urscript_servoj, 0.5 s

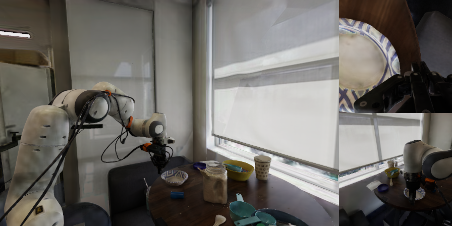R joints 22 12 9 -111 -4 122 6, 518 301 35, 0 -1 -100, -47 88 -1, 8. Camera 154 -572 460, 44 89 -8, 90 -44 -1
servoj([0.3807, 0.2164, 0.1605, -1.9371, -0.0745, 2.1301, 0.1055])
rq_move(233)

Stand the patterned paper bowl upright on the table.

servoj([0.3470, 0.2230, 0.1277, -1.9431, -0.0666, 2.1470, 0.0148])
rq_move(231)
